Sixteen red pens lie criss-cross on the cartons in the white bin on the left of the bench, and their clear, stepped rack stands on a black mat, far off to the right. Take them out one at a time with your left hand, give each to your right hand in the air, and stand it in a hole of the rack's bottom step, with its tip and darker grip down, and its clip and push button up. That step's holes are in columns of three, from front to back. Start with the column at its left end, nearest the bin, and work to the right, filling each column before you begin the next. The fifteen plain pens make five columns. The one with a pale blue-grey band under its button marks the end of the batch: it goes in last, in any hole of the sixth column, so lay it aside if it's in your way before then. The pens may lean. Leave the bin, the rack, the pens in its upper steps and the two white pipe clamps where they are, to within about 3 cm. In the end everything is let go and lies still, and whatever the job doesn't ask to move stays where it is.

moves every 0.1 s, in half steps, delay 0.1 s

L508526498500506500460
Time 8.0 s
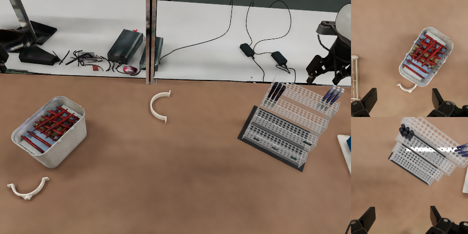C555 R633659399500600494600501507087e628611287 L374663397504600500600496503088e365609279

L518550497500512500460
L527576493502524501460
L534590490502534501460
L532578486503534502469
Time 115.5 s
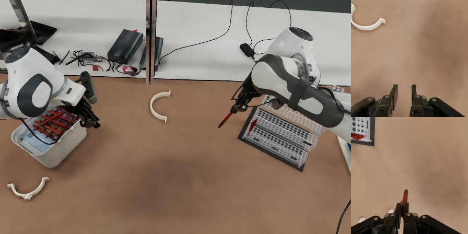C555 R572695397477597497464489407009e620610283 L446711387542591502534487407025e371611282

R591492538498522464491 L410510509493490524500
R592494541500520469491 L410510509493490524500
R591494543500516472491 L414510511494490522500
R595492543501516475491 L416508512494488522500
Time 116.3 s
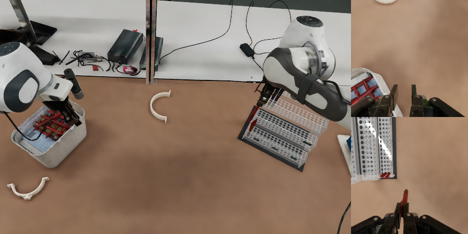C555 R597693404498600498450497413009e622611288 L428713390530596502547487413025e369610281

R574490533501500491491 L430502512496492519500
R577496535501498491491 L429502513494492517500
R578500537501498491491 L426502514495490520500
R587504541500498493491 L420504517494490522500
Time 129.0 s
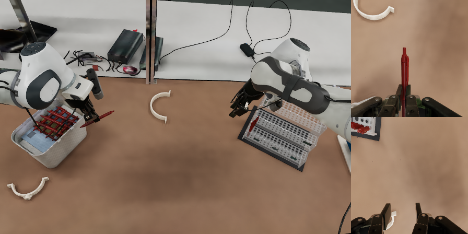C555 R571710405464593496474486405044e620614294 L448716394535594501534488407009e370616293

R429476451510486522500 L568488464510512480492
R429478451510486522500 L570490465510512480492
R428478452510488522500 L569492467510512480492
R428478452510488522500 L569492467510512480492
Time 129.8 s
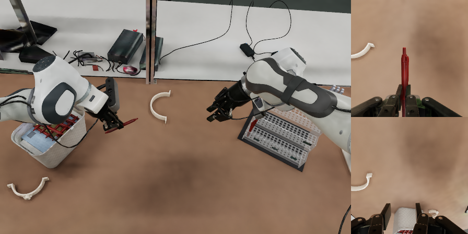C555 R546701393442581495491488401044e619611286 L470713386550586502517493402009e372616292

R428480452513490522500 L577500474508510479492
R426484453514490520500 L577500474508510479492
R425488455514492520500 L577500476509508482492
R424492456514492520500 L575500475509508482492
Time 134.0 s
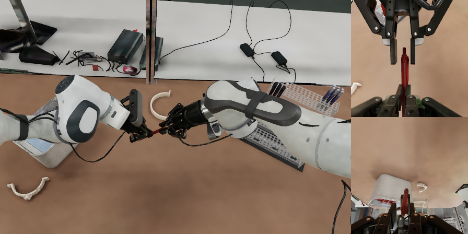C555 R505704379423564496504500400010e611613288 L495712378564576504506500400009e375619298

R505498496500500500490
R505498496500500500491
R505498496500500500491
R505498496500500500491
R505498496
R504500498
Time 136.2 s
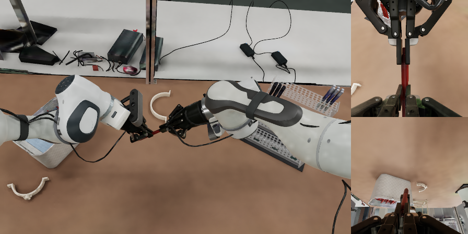C555 R505704379423564496504500400009e612613288 L496711378565576504506500400009e375619298

L495502501499500502516
L483490501499500502516
L475476499500502500506
R518484501 L463464499
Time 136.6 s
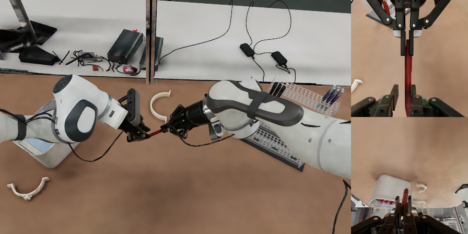C555 R507704379423564496504499400009e612613287 L491712380564577504507499400024e374618296

R542470504 L453460497
R570468512497502493491 L449468500503506502500
R592470518495506485491 L449478500504508505500
R600478520493508477491 L455484501503508507500
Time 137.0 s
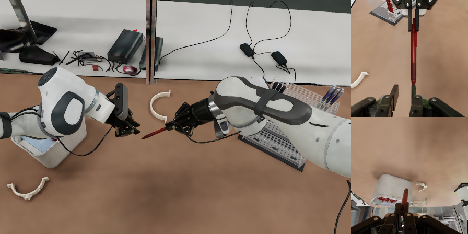C555 R514700380424565496504499400009e614611285 L480709382562578504507500400024e371616292

R598484519490512470491 L458488503503510507500
R594490519487516467491 L461490507504512509500
R586494519487516467491 L462492510505512510500
R587496522487518467491 L457496514506512513500
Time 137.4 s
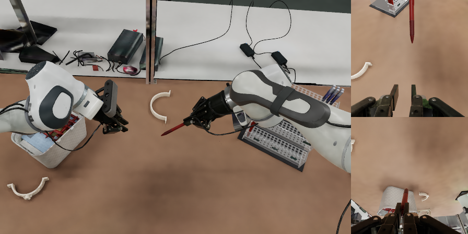C555 R529698383434575497498494400009e617609280 L471709384559581503504501400024e370614289

R590496526487518467491 L453498516507514516500
R587494529487520467491 L453500516509514517500
R587490534488520465491 L452500518509514517500
R585488537490520466491 L453500521509514517500
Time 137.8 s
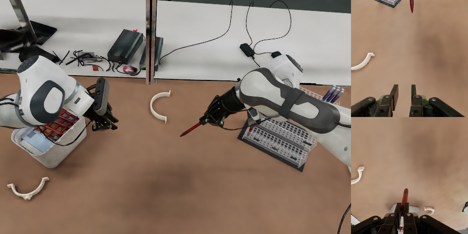C555 R544698385447584497488489401009e619609278 L461710386553585503501503400024e369613287

R581486539492520467491 L454502522507514516500
R582488542492522467491 L453502523506516517500
R585488544493522465491 L452500525506516517500
R584488543495522466491 L457498525507516516500
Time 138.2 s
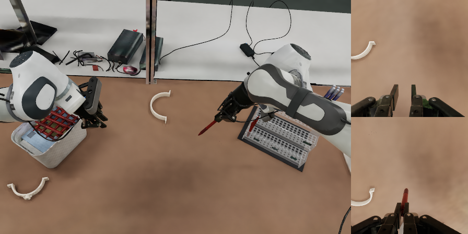C555 R558697388461592497477487403009e620608278 L451712389546589502496504400024e368612286

R583486545496522467491 L457496528507516516500
R584488546497522466491 L455496529507516516500
R584488546497522466491 L456496530507516516500
R585488549497524466491 L455496532507516516500
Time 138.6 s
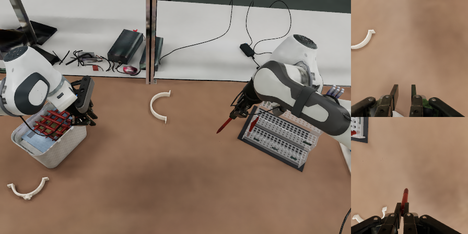C555 R572695391476597498466489407009e621608278 L441713391540592502492506400024e367612286

R586490552500524465491 L454498530506518517500
R583492552500524465491 L456498530504518516500
R581494556501520471491 L458498531504516516500
R582496558501516475491 L459500534505516515500
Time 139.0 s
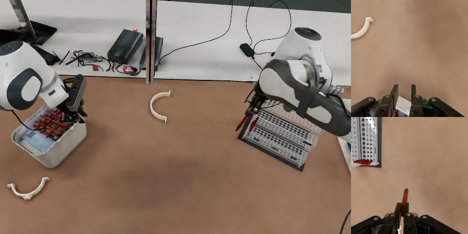C555 R586693393491600499455495411009e622608278 L431714394532595501487506401024e366613287

R587496561501514479491 L461502535505516515500
R564500557500512484491 L477500531503514511500
R563500559502508489491 L477502531503516511500
R566500561502506492491 L473504533503516511500
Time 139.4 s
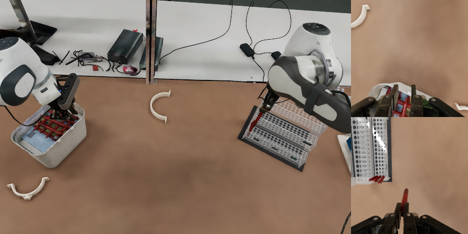C555 R598692396497600499450498413009e623609279 L423715396526596501483506402024e365613287

R580500562502502492491 L467506536503516514500
R565500558501500494491 L478506536503514511500
R568504557501498494491 L477508538503516511500
R571508561501498494491 L476510539501516510500
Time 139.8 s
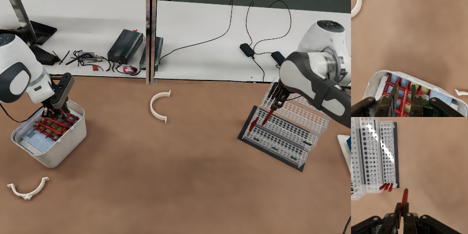C555 R609691399498600499448498414009e625609280 L415715398520598502480506402024e364613287

R580512565501498494491 L468512541502518513500
R564512560500498493491 L481512540501514510500
R546540560500498493491 L477514542501516510500
R526566558500496493491 L473514545501516510500
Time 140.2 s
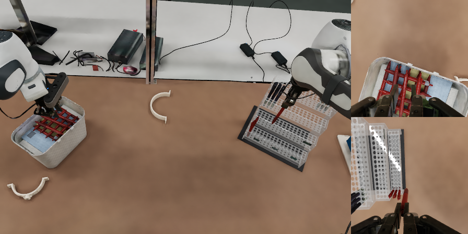C555 R619692402498600499448498415009e626609282 L408716400515599501476505403024e363613288

R516586559501496494491 L467516548500518512500
R506602560503496495491 L461516549501518514500
R499610553504496493491 L460518551501518514500
R493608547504496493491 L463518550501516514500
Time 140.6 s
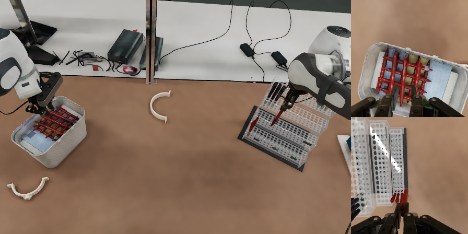C555 R621704406498600498448497414009e627611288 L398717402508600500471503404024e362614290

R492580540504496493491 L480516544499514509500
R489570538504496493491 L480516544500514507500
R487560537504496493491 L480516544500514507500
R486558536504498493491 L478516545500514507500
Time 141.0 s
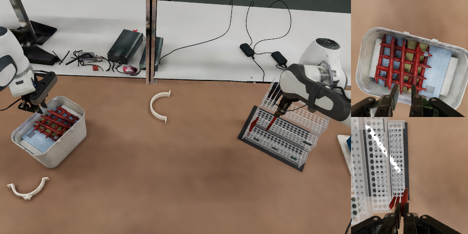C555 R621715407497600497448496414009e627613292 L391718405504600500468501405024e360615292

R486556536504498493491 L480516544500512507500
R488544535504498493491 L494514541501512505500
R488540535506498494491 L500514539500510504500
R489536533507498492491 L503514537501510503500
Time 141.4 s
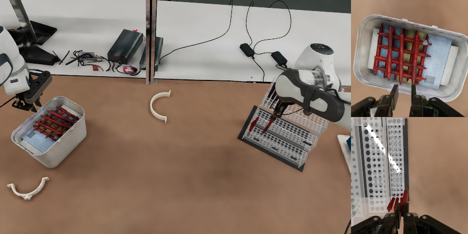C555 R620719407497600497449496414009e626614294 L386718406502600500467500406024e360616293

R489536533507498492491 L501514538501510503500
R489536531504498493491 L499516537501510503500
R490536532504498493491 L498516538501510503500
R489538533504500493491 L498516538501510503500
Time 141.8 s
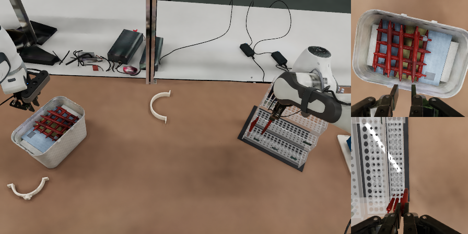C555 R619722408497600497449496414009e626615295 L384719407501600499466500406024e359616293

R491534534504500493491 L503514537501508503500
R490528532504500493491 L510514534501508503500
R490524532506500494491 L515512533501508503500
R492520533507500492491 L518512532501510503500
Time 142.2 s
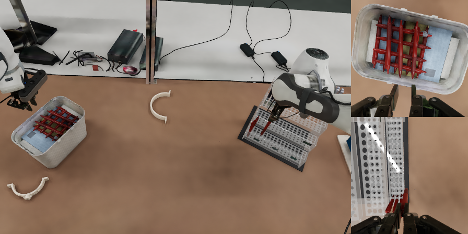C555 R619724408497600497449496414009e626615296 L382719408501600499466500406024e358617294

R490518532507500492491 L518512532501510503500
R491518530504500493491 L518512532501510503500
R492516525503500495491 L520512528501508503500
R495512520 L519512523
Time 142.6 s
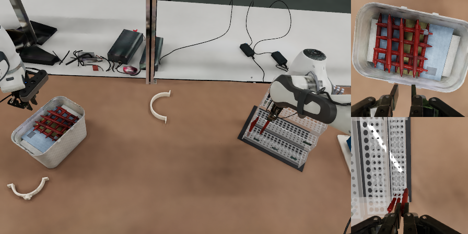C555 R618725409499600499449498414009e626616297 L382719409500600500464500407024e358618295

R501504517 L512508514
R503498514 L505502508
R505494508
R503494502 L497494498
